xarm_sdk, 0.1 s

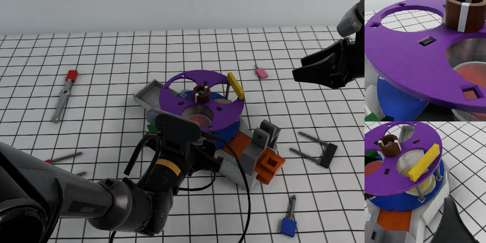R 454 -162 189, 37 76 -53, 82 -53 -20, 43. L 402 28 86, 87 -39 -30, -41 -91 -2, 56. Camera 17 48 581, 64 1 -77, -1 -100 -2
right.set_servo_cartesian([453.9, -162.3, 189.2, -159.7, -55.6, 40.0])
right.set_gripper_position(362)
left.set_servo_cartesian([402.2, 28.1, 86.4, -176.4, -72.6, -27.9])
left.set_gripper_position(475)

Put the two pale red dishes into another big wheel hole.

right.set_servo_cartesian([454.1, -162.2, 189.3, -159.7, -55.6, 40.0])
right.set_gripper_position(361)
left.set_servo_cartesian([402.4, 28.1, 86.4, -176.3, -72.5, -28.0])
left.set_gripper_position(130)
